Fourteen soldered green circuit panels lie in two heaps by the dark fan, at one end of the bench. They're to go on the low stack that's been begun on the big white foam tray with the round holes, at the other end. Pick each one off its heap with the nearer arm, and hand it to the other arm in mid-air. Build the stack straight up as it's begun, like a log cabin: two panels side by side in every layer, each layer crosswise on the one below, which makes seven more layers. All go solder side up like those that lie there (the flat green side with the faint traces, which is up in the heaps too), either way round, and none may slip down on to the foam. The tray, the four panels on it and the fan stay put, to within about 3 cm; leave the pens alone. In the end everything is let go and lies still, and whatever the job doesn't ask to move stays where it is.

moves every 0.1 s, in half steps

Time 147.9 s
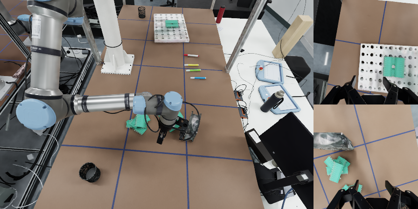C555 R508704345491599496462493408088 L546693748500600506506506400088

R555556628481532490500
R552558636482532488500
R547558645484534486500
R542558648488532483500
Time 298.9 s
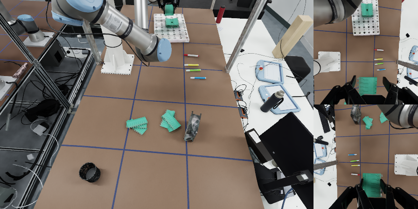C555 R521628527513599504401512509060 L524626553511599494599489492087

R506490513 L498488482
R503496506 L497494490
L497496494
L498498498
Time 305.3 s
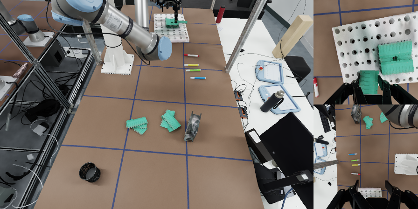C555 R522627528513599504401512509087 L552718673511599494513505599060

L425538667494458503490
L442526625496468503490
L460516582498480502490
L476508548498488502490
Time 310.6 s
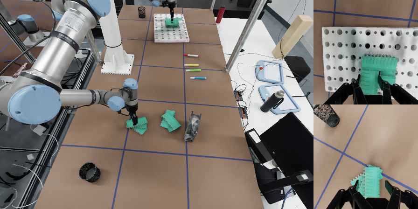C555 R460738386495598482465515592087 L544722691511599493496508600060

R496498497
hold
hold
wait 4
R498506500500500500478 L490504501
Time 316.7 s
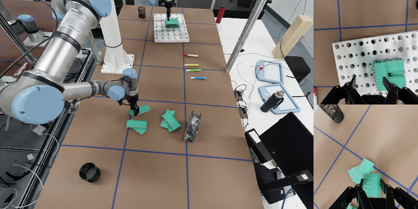C555 R463728399499598482453515587060 L534714675508599494516504599087

R555406608503472496490 L487418369504542499500
R560396621503468496490 L485410355506548499500
R566388631503466496490 L483402343506552499500
R552412602504474497490 L486422377504540499500
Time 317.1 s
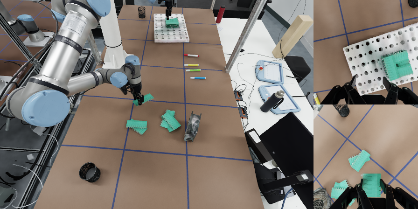C555 R470716412503599484443515580060 L533703659507600495534502594087

R552408606504472497490 L485420373504542499500
R555406610504472497490 L487418369506542499500
R560396621504468497490 L485410355506548499500
R566386632504466497490 L485402343506552499500
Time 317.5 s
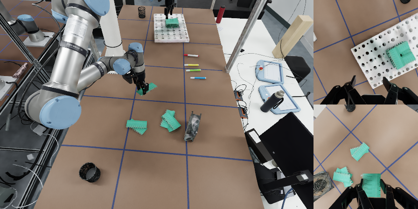C555 R476705426506599486434515573060 L531694643507600496550500587087

R550410602502472498490 L486424377504540499500
R552408606504472497490 L485420373504542497500
R553404610504472497490 L485418369504544497500
R560396621504468497490 L485410355506548497500
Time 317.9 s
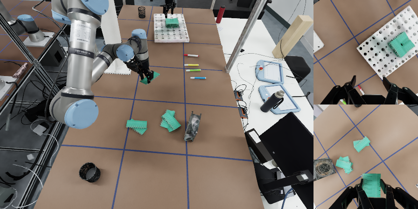C555 R483694439508599488425514565060 L530684627507600496565498576087

R564388633504466497490 L483402343506552497500
R550410602504472497490 L486422377504540497500
R552408606504472497490 L485420373504542497500
R553404610504472499490 L485418369503542496500
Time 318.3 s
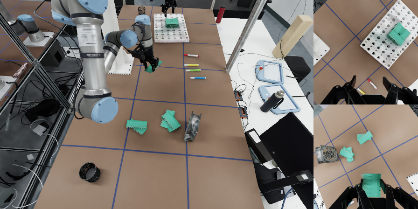C555 R490682453511599491418514555060 L529673611507600497578496563087

R560396621504468499490 L485410355503548496500
R566388632504466499490 L483402343503552496500
R552412602504474499490 L486424377503540496500
R552408606504472499490 L485422375503542496500
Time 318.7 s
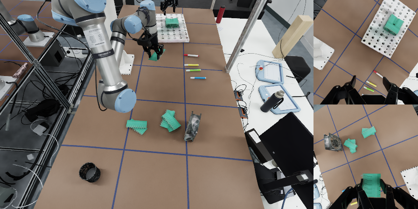C555 R497670467512599494411513544060 L527663594509600497588494546087

R553404610504472499490 L487418369503542496500
R559396623504468499490 L485410357503548496500
R564388633504466499490 L485402343503552496500
R550410604504474499490 L488424377503540496500
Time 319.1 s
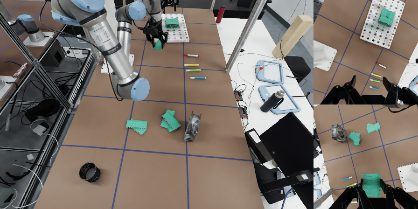C555 R504658481513599497406513533060 L526652577510599496595491529087

R553408608504472499490 L487420373503542496500
R555404612504472499490 L487418369503542496500
R561396623504468499490 L485410355501548496500
R566386632504468499490 L483402343501548496500
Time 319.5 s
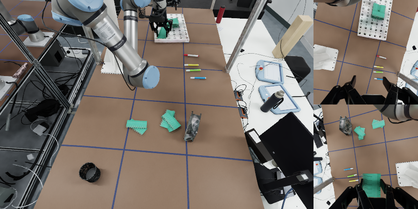C555 R511647494513599500403513522060 L525643562511599496599489512087

R552410604504474499490 L485424375501538496500
R553408608504476499490 L485420373501536496500
R547418595504482499490 L487430387501528496500
R544422591502486500490 L488434393500522498500
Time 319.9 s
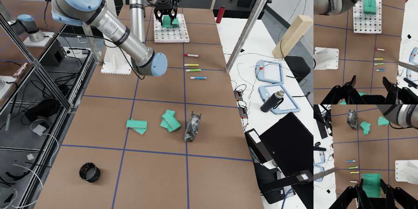C555 R517636507513599503401513512060 L524633546512599495599488496087

R533442568502490500490 L489450419500514498500
R522462545 L493468444500508500500
R511478525 L494482469
R506490513 L496492484
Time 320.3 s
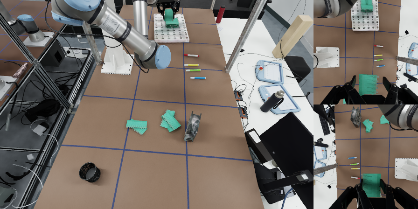C555 R520630514513599504401513508060 L523628539512599494599487492087

R503494506 L497496492
R503498504 L495498495
L496500497
hold
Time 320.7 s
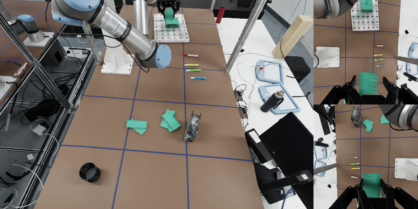C555 R520630514513599504401513508060 L523628538512599494599487492087

hold
hold
hold
hold
L502502500500500500485
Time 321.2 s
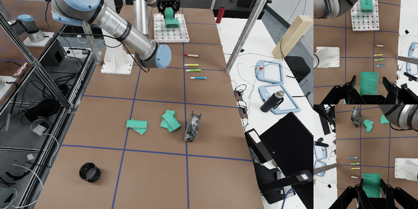C555 R520630515513599504401513508060 L522628538512599494599487492087

L502504498500500500485
L501506496500498500485
L501506494
L501508494
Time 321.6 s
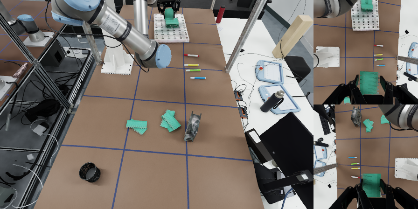C555 R520630515513599505401513508060 L522628537512599494599487492072

L501508494
L501508494
L501508494498498500500
L499508494
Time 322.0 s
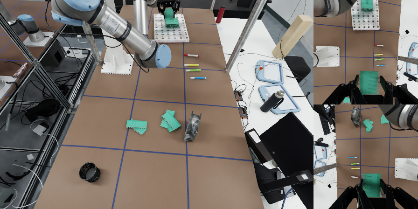C555 R520630514513599504401513508060 L522629537512599494599487493072

L499508494
L499508494498496502500
L499506494
L499506496
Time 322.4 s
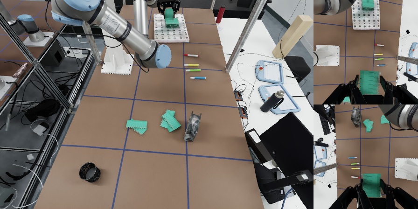C555 R520630514513599504401513508060 L522629536512599493599488494072

L501506496
L502504498
L502504498500500500460
L500504500500500500460
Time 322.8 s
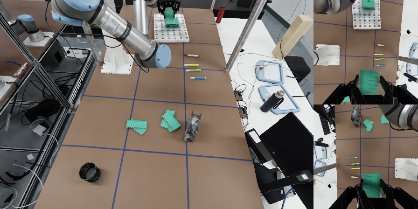C555 R520630514513599504401513508060 L522630536512599493599488494072

L500504500500500500460
hold
R500500500500500500528 L500502500500500500466
R500498500500500500528 L500500500500500500466
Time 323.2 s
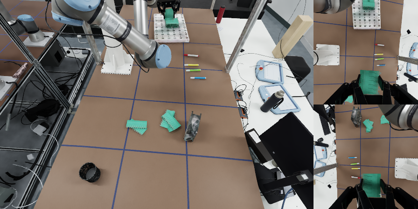C555 R520630514513599504401513508060 L522630536512599493599488494060

R500498500500500500528 L500500500500500500466
R500498500500500500528
R500500500500500500525
R500498500500500500508
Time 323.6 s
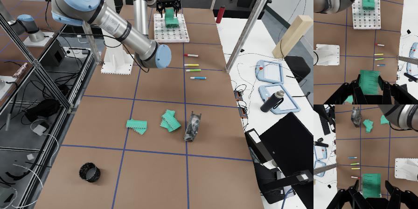C555 R520630514513599504401513508088 L522630536512599493599488494060

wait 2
L506506503500498500490
L522526515500492500490
L549556532500482500490
L581592560500468500490
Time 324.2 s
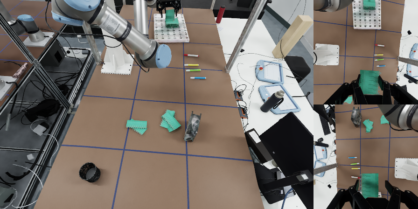C555 R520630514513599504401513508087 L524633537512599493599488497060

L611630592500454502490
L638666631500442502490
L614636614500452502490
L627658649500444502490
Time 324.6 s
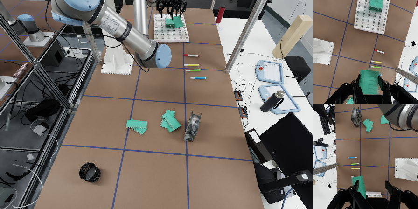C555 R520630514513599504401513508087 L538650549512599496598489517060

L634676690500434502490
L608644661500446500490
L617666711500436500490
L584622662500452500490
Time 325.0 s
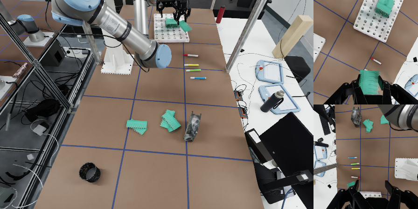C555 R520630514513599504401513508087 L552669569512599499591489540060

L591644718498440500490
L565608673498454500490
L569634735498438500490
L549602687498452500490
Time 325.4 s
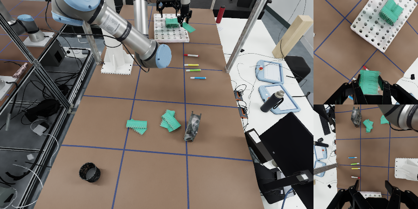C555 R520630514513599504401513508087 L562685593512599501580490559060

L547624752498438498490
L532592697498452498490
L524612761498438498490
L513582704498452498490
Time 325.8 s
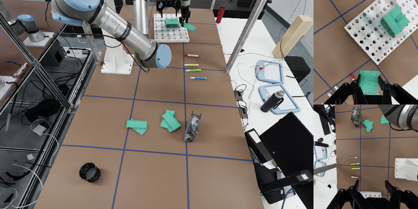C555 R520630514513599504401513508087 L566698619512599503564490576060

L499598764498440498490
L493572705498454498490
L474582760498442498490
L476560699498456498490
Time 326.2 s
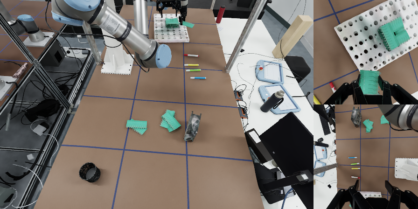C555 R520630514513599504401513508087 L566708647511599505546490588060

L454568746498446498490
L431568773496438499490
L439554724496450499490
L419550739496446499490
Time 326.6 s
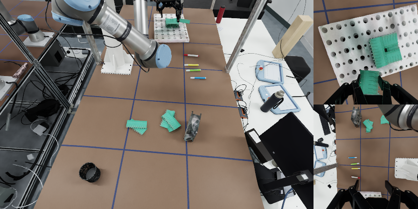C555 R520630514513599504401513508087 L559716676511599506525491596060

L407544730496446499490
L400538721496448499490
L403530696498454498490
L421520650498464498490
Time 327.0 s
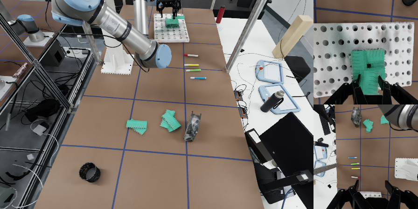C555 R520630514513599504401513508087 L549721702510599507504493600060

L446512598498476498490
L467506557500486498490
L484502528500492498490
L492500513
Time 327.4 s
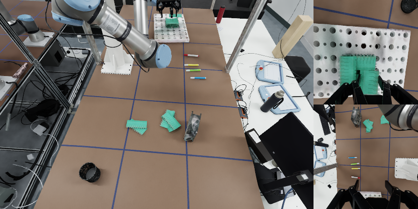C555 R520630514513599504401513508087 L543722711510599507496493600060

L497500506
hold
hold
hold
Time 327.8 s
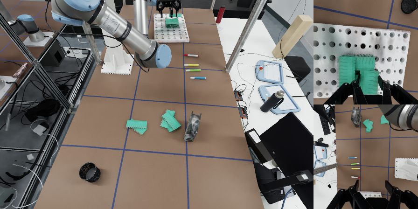C555 R520630514513599504401513508087 L543722712510599508496493600060

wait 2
R502508500
R507526493498494500500
R516554484496486503500
R524590471494476503500
R532628453492466503500
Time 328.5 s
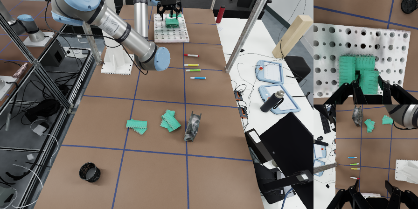C555 R522635513512599504401512503087 L543722712510599507496493600060

R536664435490456503500
R535698413491446505500
R527728387489438506500
R518684407491450505500
